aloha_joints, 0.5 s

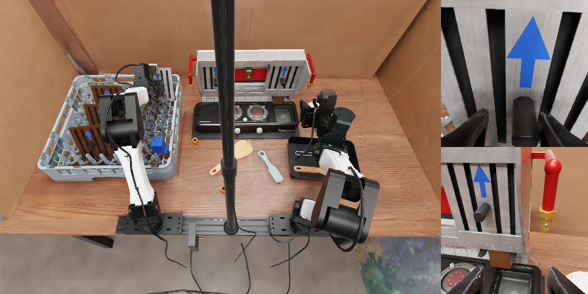R joints -18 68 27 29 -29 -3, 374 -288 244, 97 18 -15, 18 -98 -2, 42. L joints 7 122 84 0 4 3, 579 309 114, 78 0 -62, 2 -100 2, 37. Camera -196 12 880, 52 1 -86, 1 -100 -1
[0.115, 2.135, 1.468, -0.007, 0.076, 0.057, 0.42, -0.319, 1.193, 0.480, 0.501, -0.500, -0.057, 0.48]

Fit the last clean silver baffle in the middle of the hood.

[0.102, 2.136, 1.468, 0.002, 0.074, 0.057, 0.41, -0.337, 1.201, 0.484, 0.499, -0.527, -0.078, 0.48]
